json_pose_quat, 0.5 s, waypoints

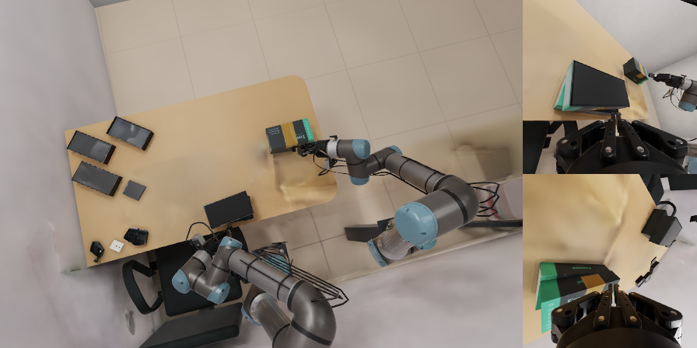R 475 96 145, 34 71 -61, -37 70 61, 7. L 194 451 133, 48 -60 -64, -2 -74 68, 5. Camera 167 325 1441, 17 -4 -98, -22 -97 0
{"right": {"position": [0.475, 0.096, 0.145], "rotation": [0.235, -0.111, 0.891, 0.372], "gripper": 0.007}, "left": {"position": [0.194, 0.451, 0.133], "rotation": [0.355, 0.902, 0.081, 0.234], "gripper": 0.005}}

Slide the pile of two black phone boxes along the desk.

{"right": {"position": [0.477, 0.093, 0.145], "rotation": [0.234, -0.111, 0.891, 0.372], "gripper": 0.006}, "left": {"position": [0.194, 0.451, 0.073], "rotation": [0.357, 0.901, 0.080, 0.233], "gripper": 0.006}}
